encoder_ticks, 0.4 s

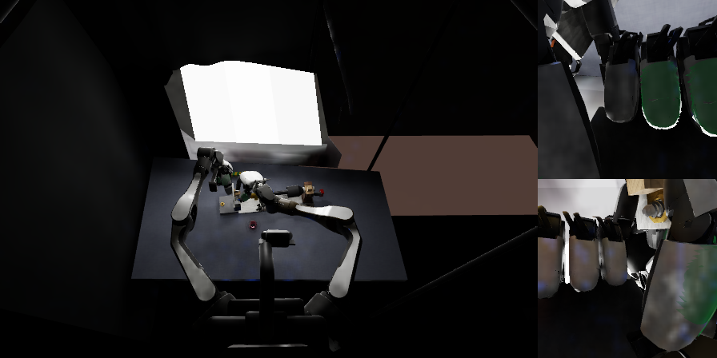R joints -16 -101 80 89 34 -120, 492 152 126, -9 83 -56, -99 -12 -1, 30, tips 29 102 70, 32 46 74, 19 75 5, 35 73 -7, 50 72 -24. L joints 1 -87 123 -7 69 50, 492 189 141, -48 -69 -54, 66 12 -74, 18, tips 39 -99 65, 37 -55 68, 19 -76 8, 34 -74 -5, 46 -74 -24. Camera -182 24 1294, 54 -1 -84, 0 -100 1
1868,899,2961,3066,2439,681,30,29,102,70,32,46,74,19,75,5,35,73,-7,50,72,-24,2063,1054,3453,1964,2838,2619,18,39,-99,65,37,-55,68,19,-76,8,34,-74,-5,46,-74,-24

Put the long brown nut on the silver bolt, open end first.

1852,992,2828,2898,2493,625,37,29,102,70,32,47,74,19,75,5,35,73,-7,50,72,-24,2063,1054,3453,1964,2838,2619,0,39,-100,65,37,-55,68,19,-76,8,34,-74,-5,46,-74,-24
